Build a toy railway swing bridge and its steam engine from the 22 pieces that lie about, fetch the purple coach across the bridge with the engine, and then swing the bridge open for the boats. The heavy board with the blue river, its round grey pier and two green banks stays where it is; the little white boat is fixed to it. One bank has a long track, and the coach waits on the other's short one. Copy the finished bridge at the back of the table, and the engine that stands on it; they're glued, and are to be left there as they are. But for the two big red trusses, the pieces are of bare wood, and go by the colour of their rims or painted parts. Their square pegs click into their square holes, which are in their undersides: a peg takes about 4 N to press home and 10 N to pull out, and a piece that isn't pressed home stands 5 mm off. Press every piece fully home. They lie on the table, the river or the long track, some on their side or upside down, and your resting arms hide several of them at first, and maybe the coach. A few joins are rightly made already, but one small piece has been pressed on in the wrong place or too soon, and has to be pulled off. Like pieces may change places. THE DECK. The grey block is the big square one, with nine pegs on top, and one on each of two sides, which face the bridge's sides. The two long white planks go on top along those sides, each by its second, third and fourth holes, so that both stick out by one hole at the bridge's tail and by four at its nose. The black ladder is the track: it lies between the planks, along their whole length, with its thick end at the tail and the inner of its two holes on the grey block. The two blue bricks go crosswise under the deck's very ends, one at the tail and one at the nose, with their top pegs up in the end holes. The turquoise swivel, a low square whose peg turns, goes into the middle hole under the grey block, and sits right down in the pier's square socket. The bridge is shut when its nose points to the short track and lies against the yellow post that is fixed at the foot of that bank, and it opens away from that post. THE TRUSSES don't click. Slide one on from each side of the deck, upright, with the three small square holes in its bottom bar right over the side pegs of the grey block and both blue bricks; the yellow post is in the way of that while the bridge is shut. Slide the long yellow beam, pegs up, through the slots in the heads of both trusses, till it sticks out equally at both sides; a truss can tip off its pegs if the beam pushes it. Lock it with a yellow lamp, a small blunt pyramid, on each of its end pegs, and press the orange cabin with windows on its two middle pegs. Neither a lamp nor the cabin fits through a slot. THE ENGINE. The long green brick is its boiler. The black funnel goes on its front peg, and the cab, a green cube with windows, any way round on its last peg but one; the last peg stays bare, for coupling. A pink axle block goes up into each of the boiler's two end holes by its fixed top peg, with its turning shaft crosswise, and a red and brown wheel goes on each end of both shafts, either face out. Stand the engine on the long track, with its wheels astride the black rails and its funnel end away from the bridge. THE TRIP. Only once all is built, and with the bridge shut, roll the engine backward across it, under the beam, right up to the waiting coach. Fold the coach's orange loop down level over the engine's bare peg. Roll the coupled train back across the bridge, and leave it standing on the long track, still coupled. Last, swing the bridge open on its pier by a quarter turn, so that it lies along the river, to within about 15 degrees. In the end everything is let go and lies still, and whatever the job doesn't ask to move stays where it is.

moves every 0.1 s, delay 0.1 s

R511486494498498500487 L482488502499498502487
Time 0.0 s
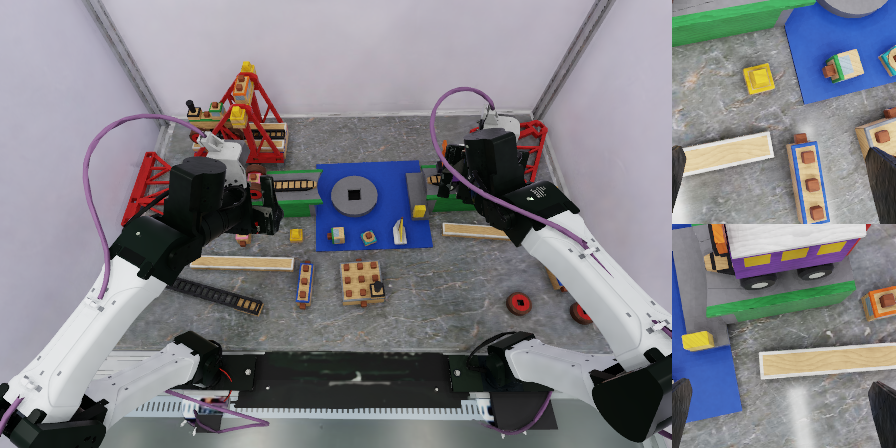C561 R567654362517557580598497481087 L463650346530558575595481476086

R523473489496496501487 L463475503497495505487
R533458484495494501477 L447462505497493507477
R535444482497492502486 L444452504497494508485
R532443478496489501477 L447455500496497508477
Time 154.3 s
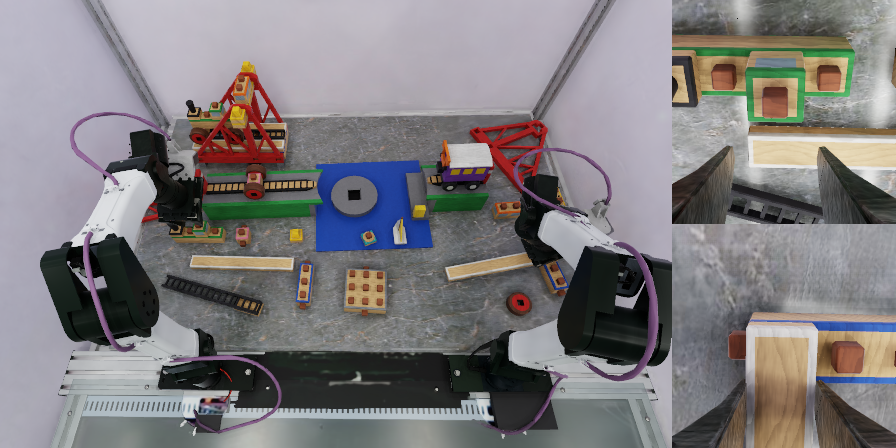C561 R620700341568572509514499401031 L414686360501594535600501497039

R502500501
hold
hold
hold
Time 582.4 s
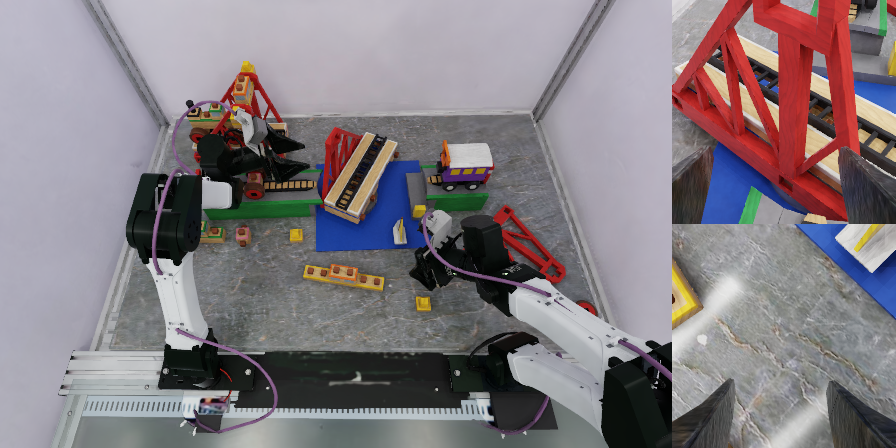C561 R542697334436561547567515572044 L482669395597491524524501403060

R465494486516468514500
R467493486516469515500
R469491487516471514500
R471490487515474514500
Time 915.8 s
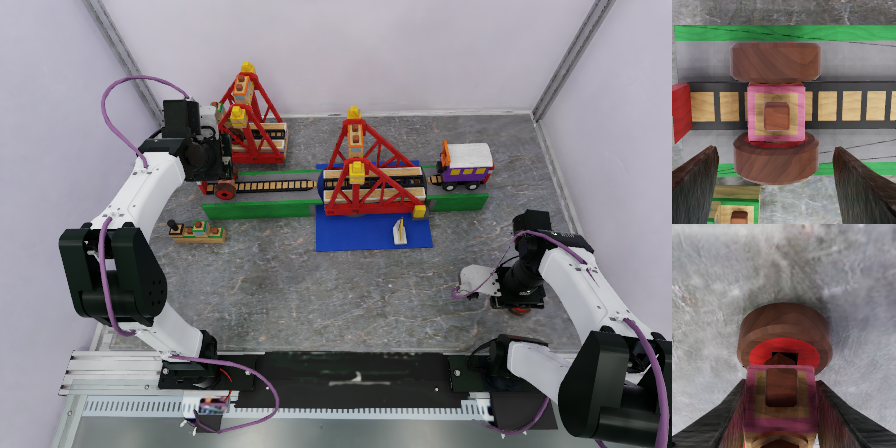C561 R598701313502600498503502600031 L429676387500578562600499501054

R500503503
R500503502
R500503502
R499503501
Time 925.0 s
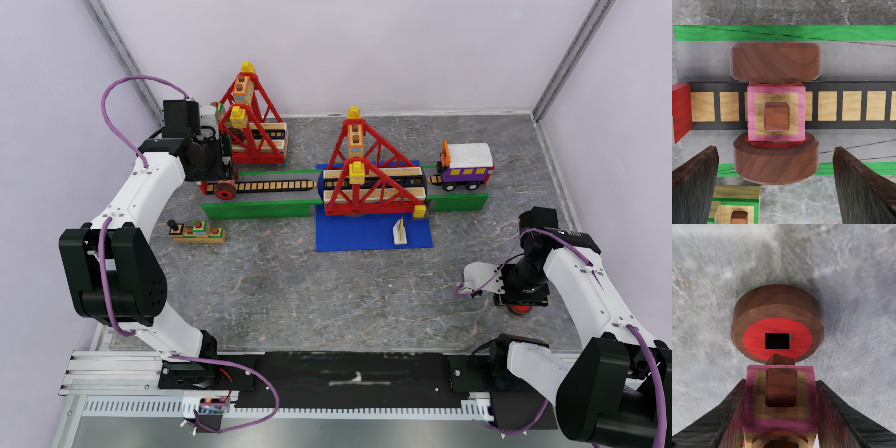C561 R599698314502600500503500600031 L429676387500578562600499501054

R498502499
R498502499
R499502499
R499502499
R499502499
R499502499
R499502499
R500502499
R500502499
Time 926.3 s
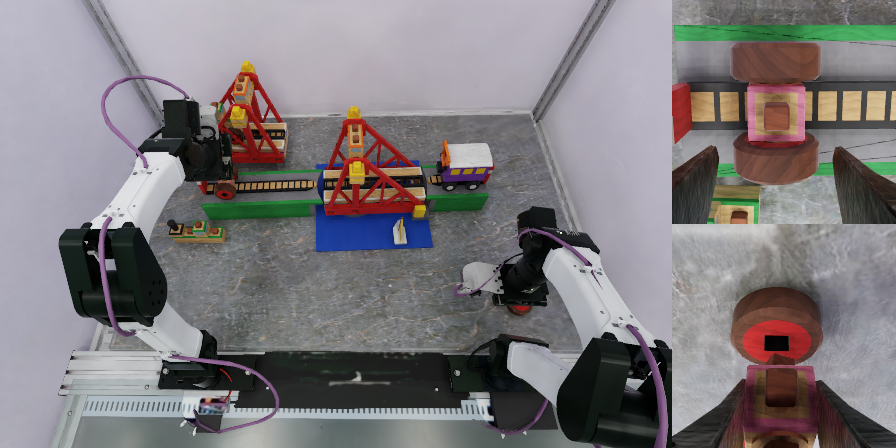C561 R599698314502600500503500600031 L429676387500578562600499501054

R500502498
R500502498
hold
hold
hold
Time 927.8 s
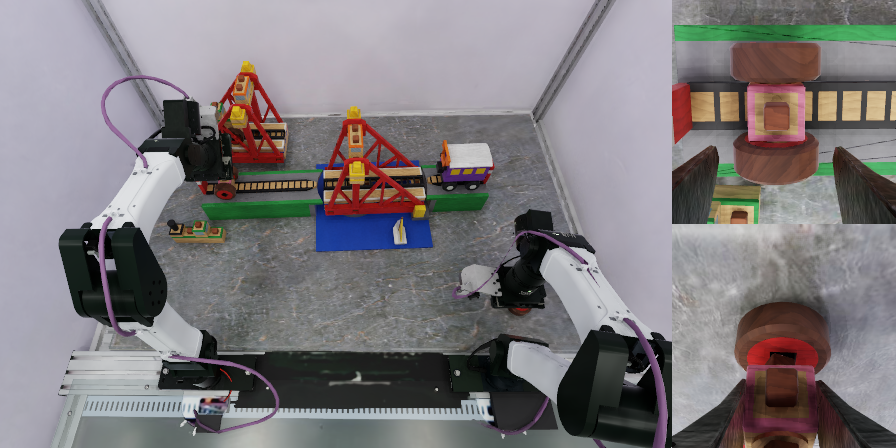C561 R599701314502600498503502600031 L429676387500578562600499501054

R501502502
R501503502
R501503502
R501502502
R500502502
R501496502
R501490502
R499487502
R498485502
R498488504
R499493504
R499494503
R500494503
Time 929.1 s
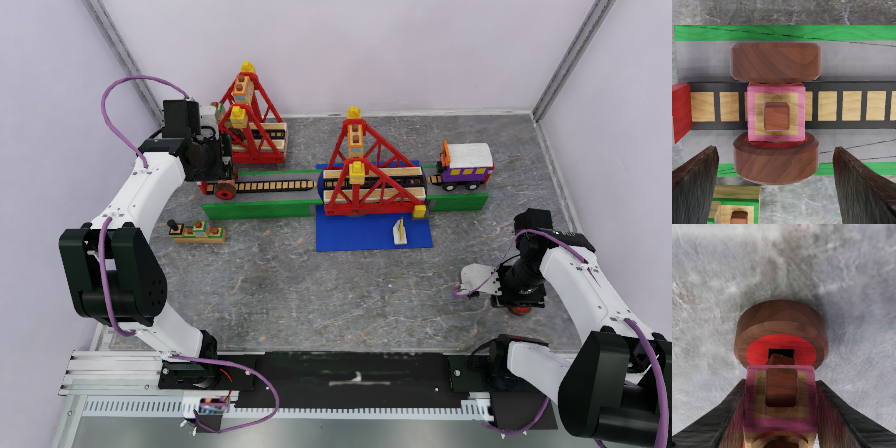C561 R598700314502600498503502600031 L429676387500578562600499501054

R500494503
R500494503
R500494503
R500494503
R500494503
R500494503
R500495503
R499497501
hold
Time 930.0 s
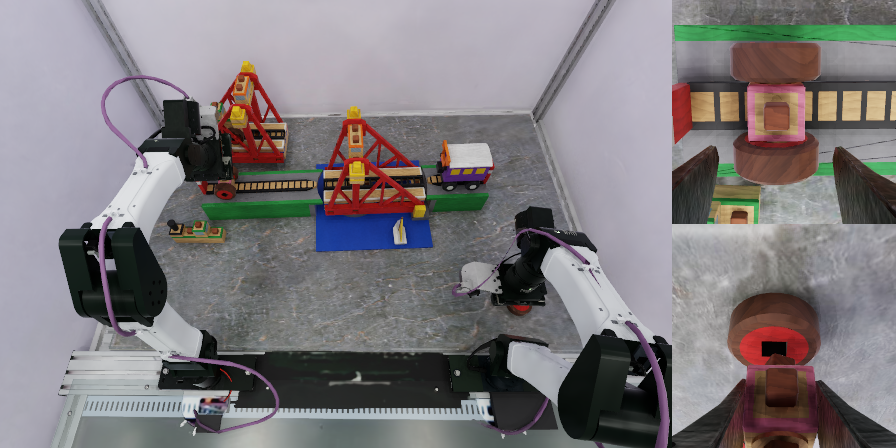C561 R598699315502600500503500600031 L429676387500578562600499501054

hold
hold
hold
hold
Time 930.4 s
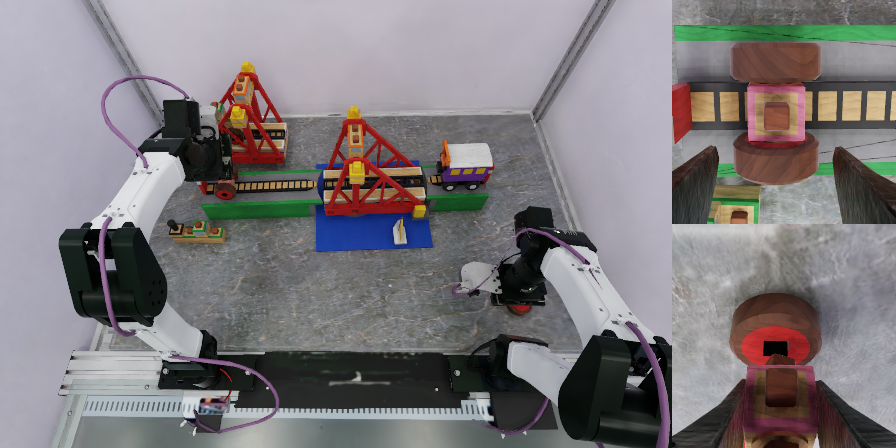C561 R598699314502600499503501600031 L429676387500578562600499501054

hold
R501498499
R502497497
R502499497
R502502498
R501503499
R501503499
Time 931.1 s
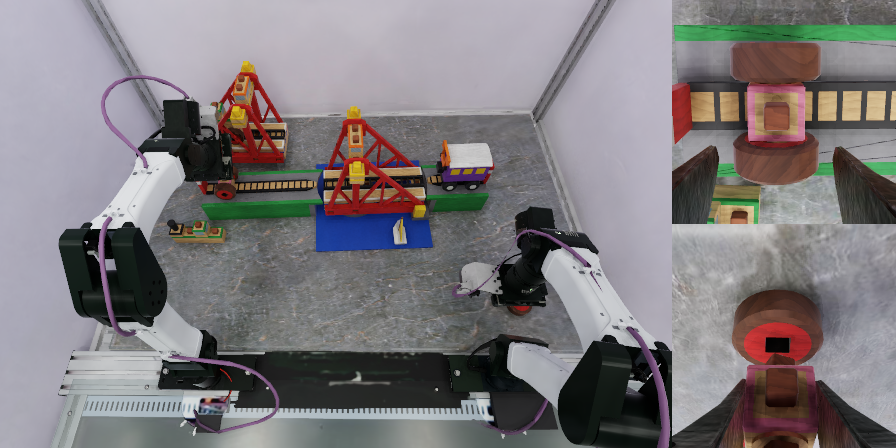C561 R598698314502600500503500600031 L429676387500578562600499501054

R501503499
R501503499
R501503499
R501503499
R501503499
R501503498
R500503498
R500503498
R499503498
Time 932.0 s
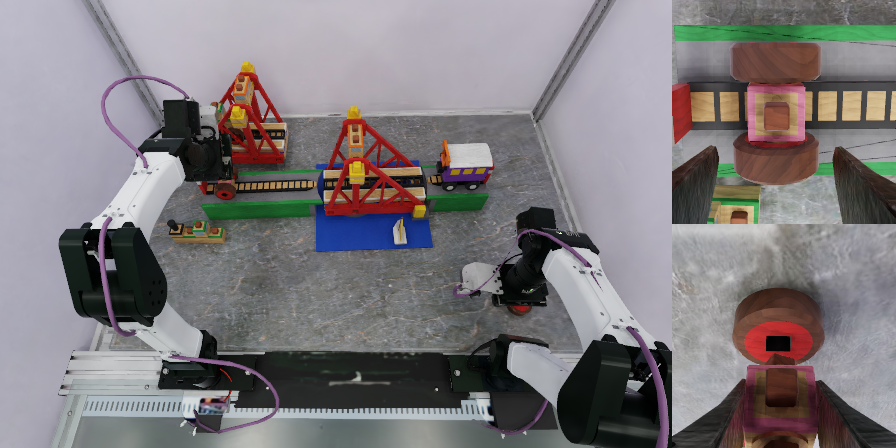C561 R598698314502600500503500600031 L429676387500578562600499501054

R500502498
hold
hold
hold
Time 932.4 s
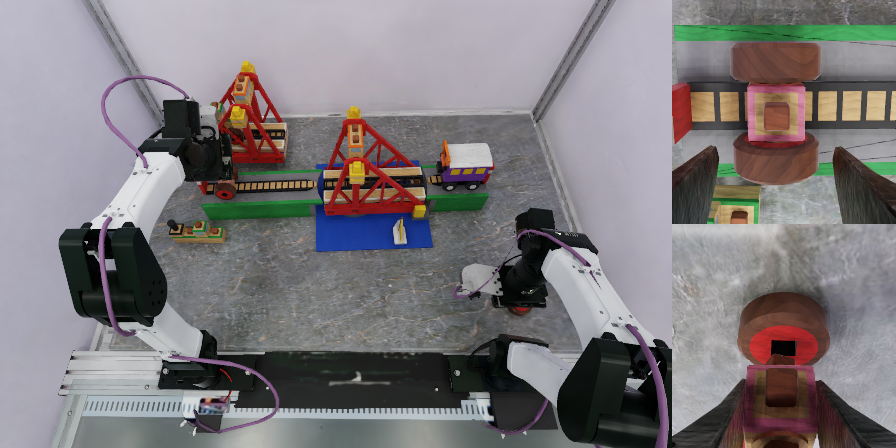C561 R598699313502600498502501600031 L429676387500578562600499501054

R499498501
R498497502
R498498502
R499500502
R499500502
R499500502
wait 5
R499502501
R498504502
R499506501
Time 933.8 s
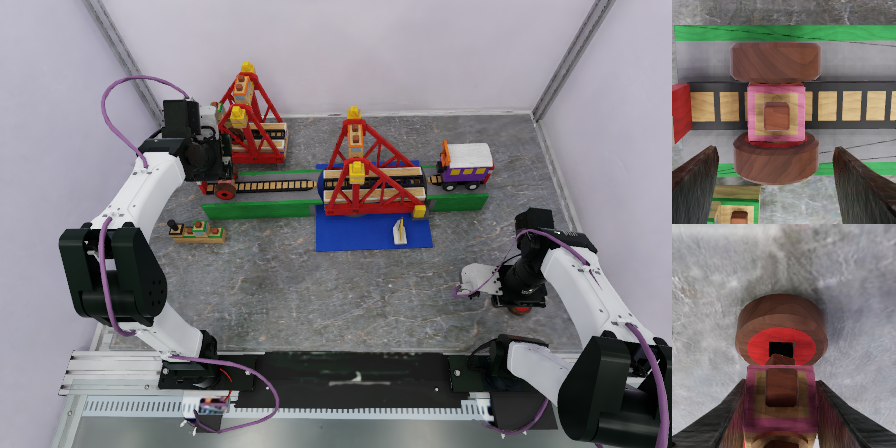C561 R598699314502600499502501600031 L429676387500578562600499501054

R499507501
R500506500
R501505501
R501503501
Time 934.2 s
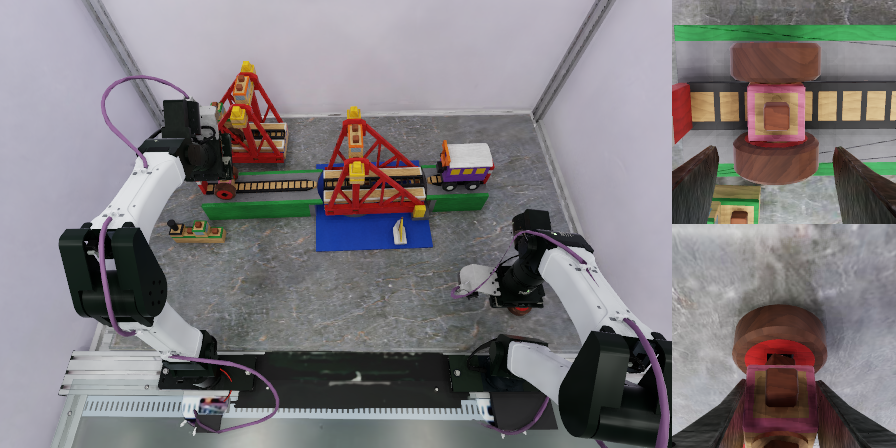C561 R598701314502600498502502600031 L429676387500578562600499501054

R500503500
R500503500
R500503500
R499503499
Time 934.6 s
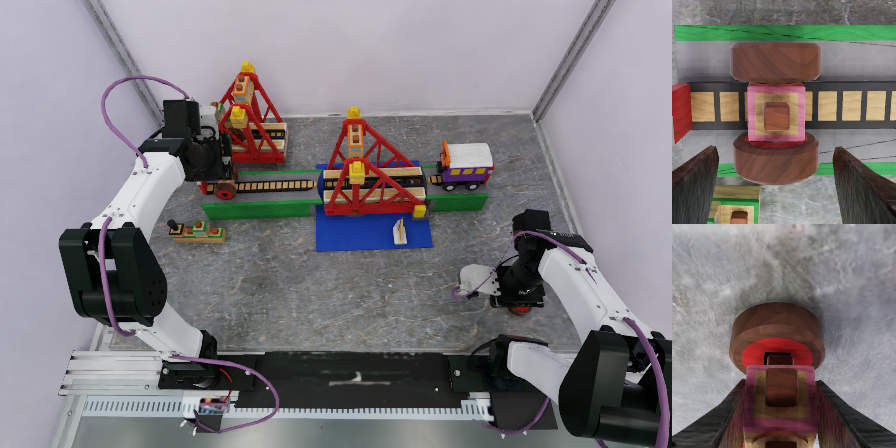C561 R599701314503600499502501600031 L429676387500578562600499501054

R499503499
R499503499
R498502498
R498502498
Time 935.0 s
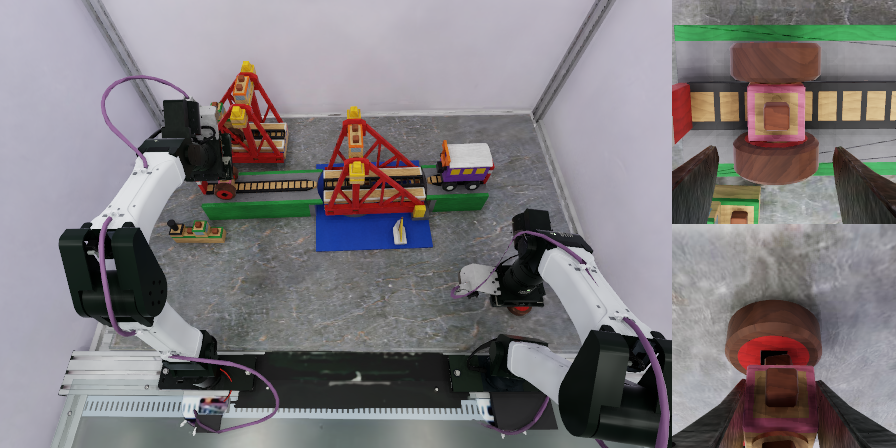C561 R599701315504600499503500600031 L429676387500578562600499501054

R498502497
R498503497
R500496499500500501490
R501490501500500500490
R500487499
R498485499500500502490
R499488500
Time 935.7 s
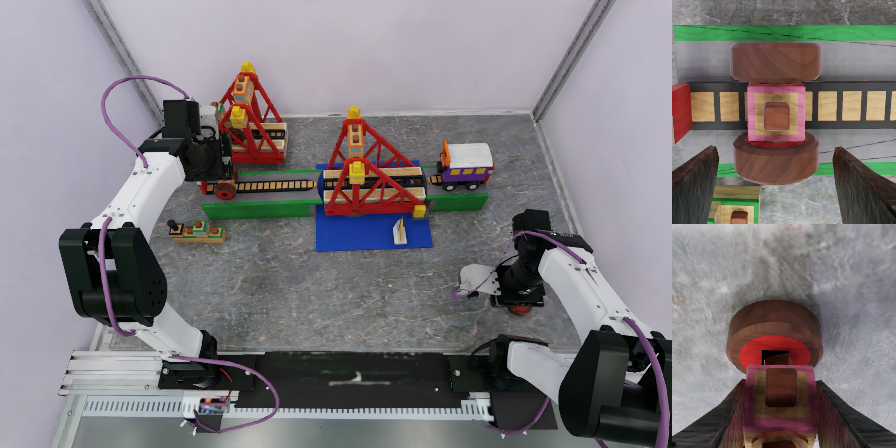C561 R599701314504600499503501600031 L429676387500578562600499501054

R499492502
R499493503
R499493503
R500493504
R500493503
R500493504
R500493504
R500493503
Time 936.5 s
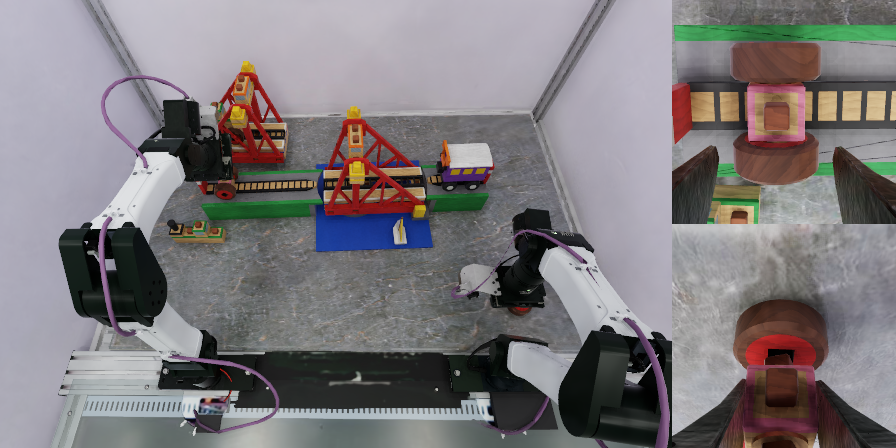C561 R598701314503600498503502600031 L429676387500578562600499501054

R500493503
R500495503
R500497501
hold
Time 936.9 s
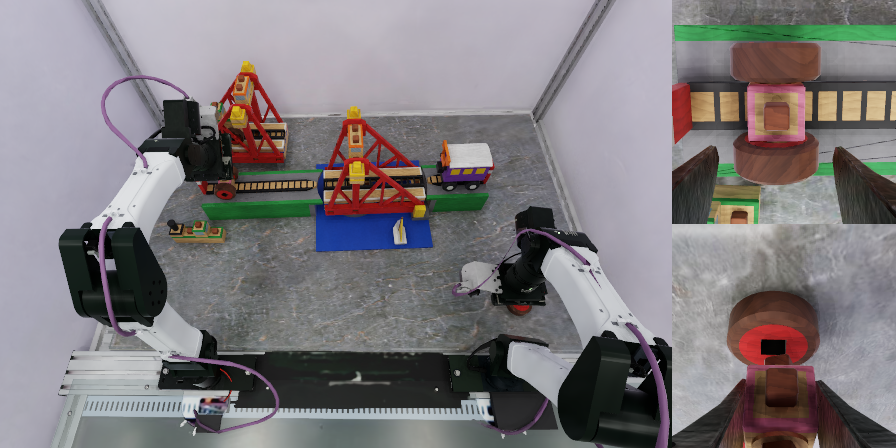C561 R598699315502600500503500600031 L429676387500578562600499501054

hold
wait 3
R500503500
R499506499500499499490
R499508499
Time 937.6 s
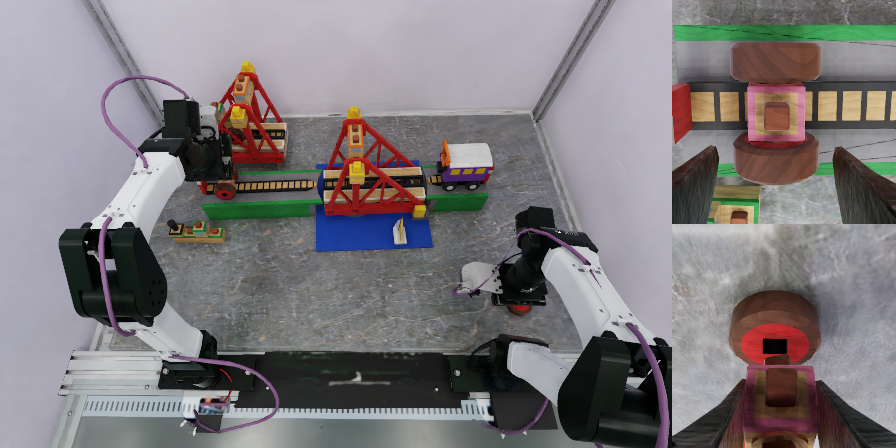C561 R598699315502600500503500600031 L429676387500578562600499501054

R499509499
R500511497
R501512496
R500512496
R500510496
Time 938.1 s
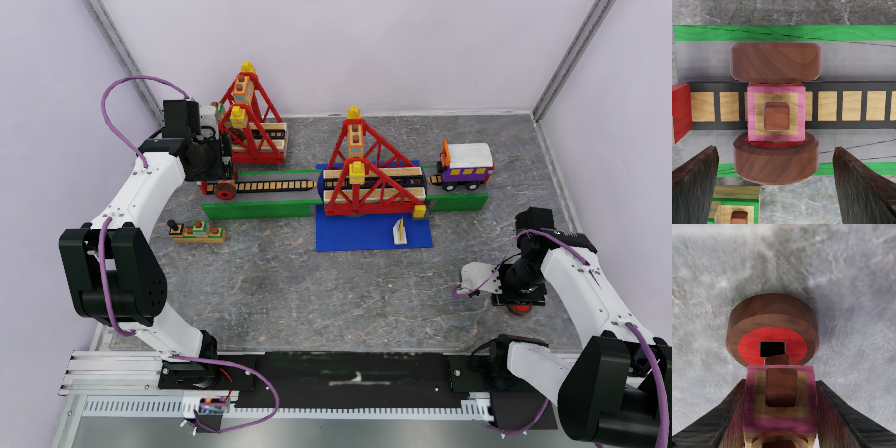C561 R598699315502600500503500600031 L429676387500578562600499501054

R500509496
R500509496
R500509495
R500507496
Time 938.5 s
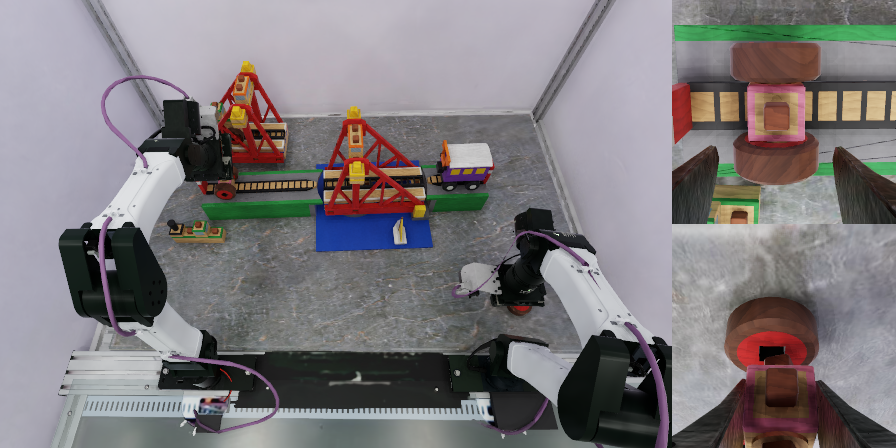C561 R598700315502600500503500600031 L429676387500578562600499501054

R501504498
R501503498
R500503498
R499502498
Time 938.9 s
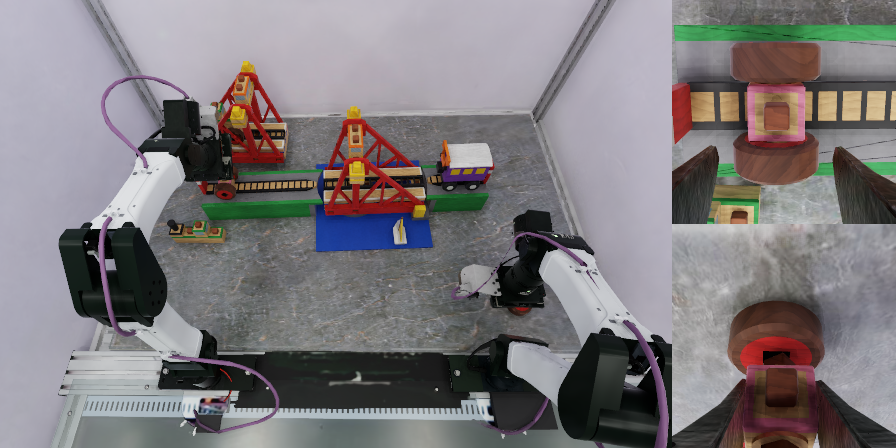C561 R599701314503600500503500600031 L429676387500578562600499501054

R498502498
R498502498
R498502498
R498496500
R499490502500500501490
R499487500
R498485500500502501490
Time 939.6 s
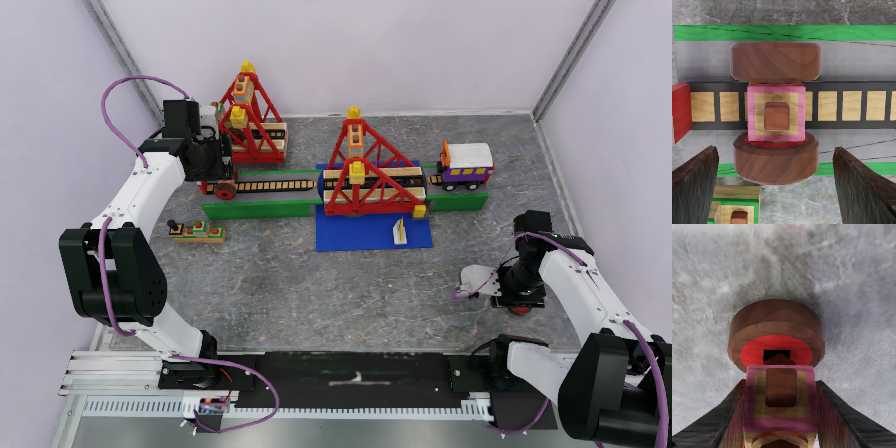C561 R599701314504600500503500600031 L429676387500578562600499501054

R499488501
R499491503
R499493504
R499493504
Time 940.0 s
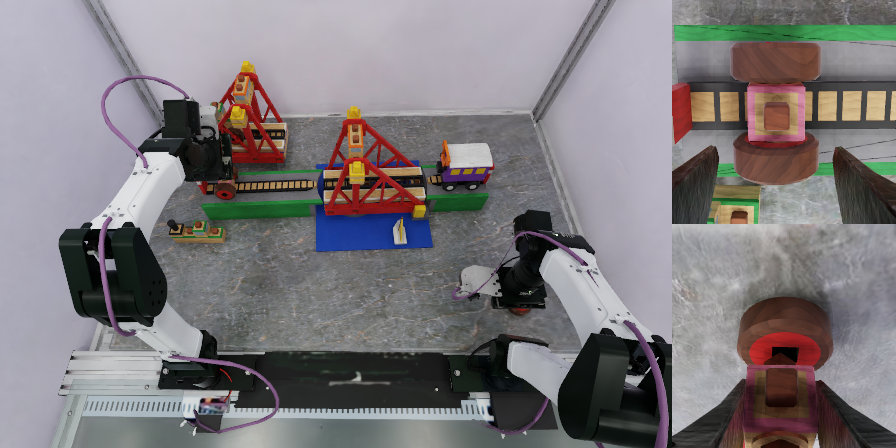C561 R599701313503600498503502600031 L429676387500578562600499501054

R499493504
R499493504
R499493504
R499493504
R499493504
R500494503
R500497501
hold
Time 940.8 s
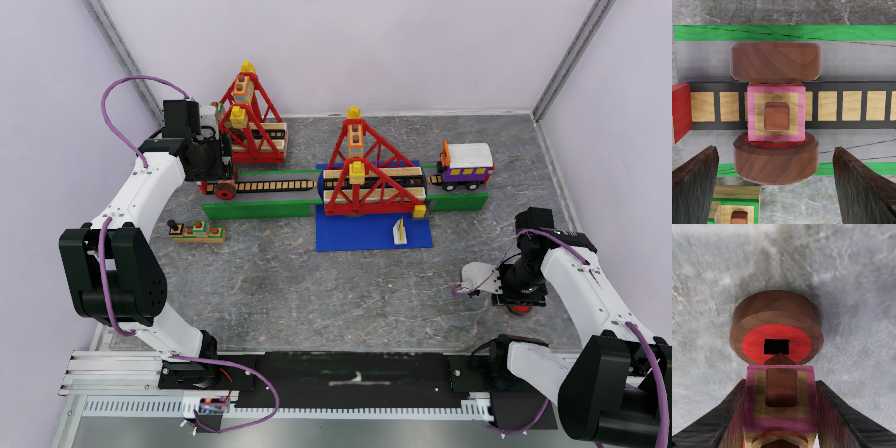C561 R599699314503600500504500600031 L429676387500578562600499501054

hold
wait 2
R499499499500499500490
R499497498500498500490
R499499498
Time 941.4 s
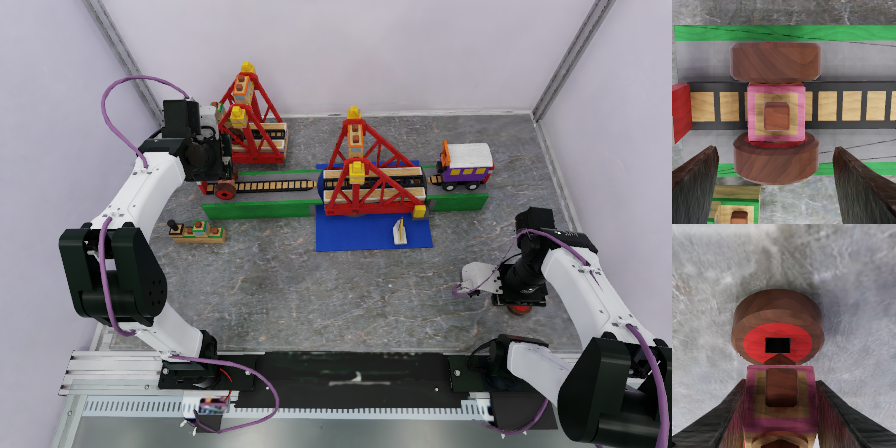C561 R599699314503600500504500600031 L429676387500578562600499501054

R499502499
R499503500
R499503500
R499503500
R499503500
R499503500
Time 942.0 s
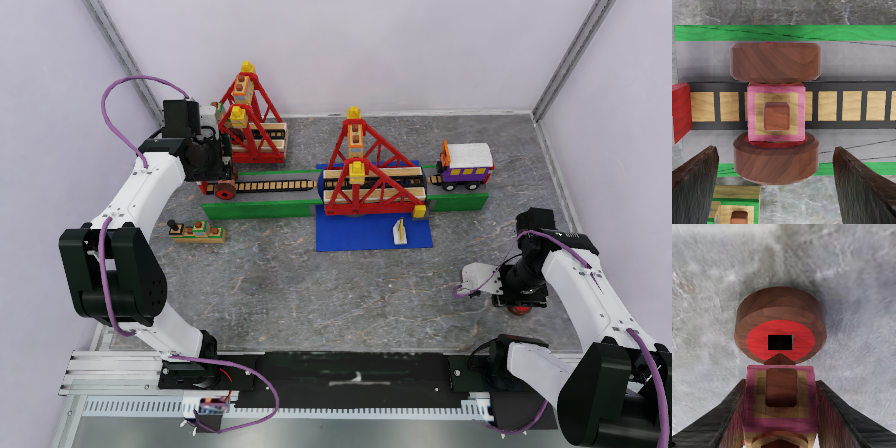C561 R599698314503600500504500600031 L429676387500578562600499501054

R499503499
R500503499
R500503498
R500503498
R500502498
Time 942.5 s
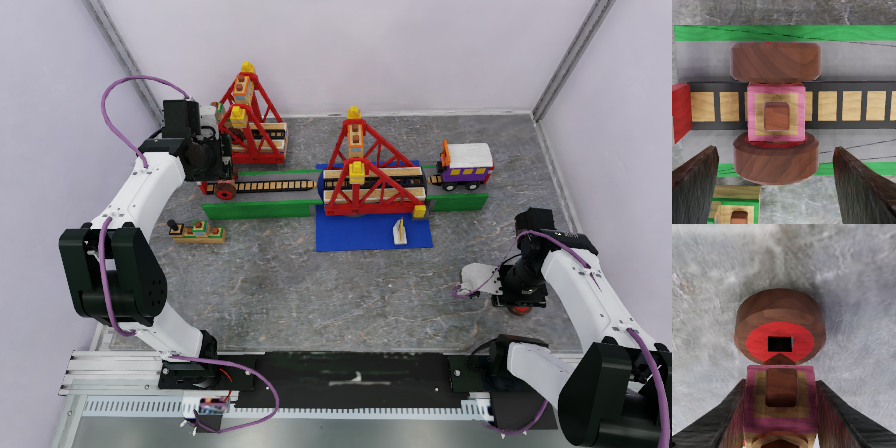C561 R598698314503600500503500600031 L429676387500578562600499501054

hold
hold
hold
R501501501500505500490
